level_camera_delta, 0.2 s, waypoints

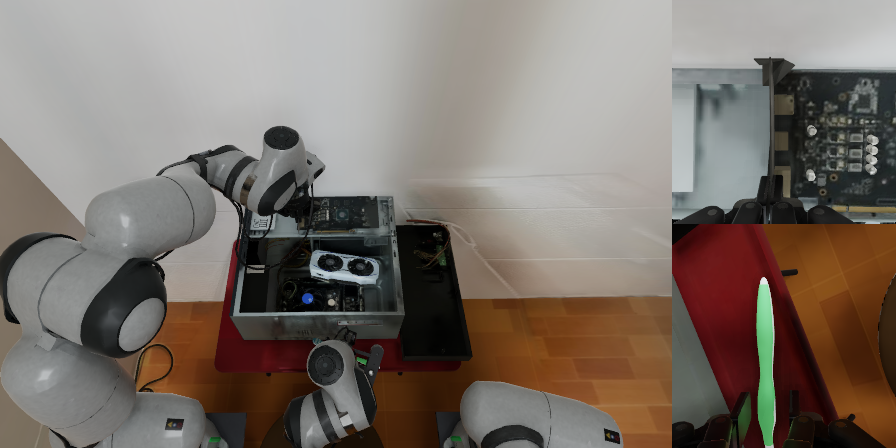R 15 1108 321, 13 94 32, -35 34 -87, 32. L -114 922 640, 0 99 14, 100 0 1, 5. Camera 1128, -1 83 56, 100 1 0

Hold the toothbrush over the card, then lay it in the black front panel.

R500504504500500500490 L502502500499501500496
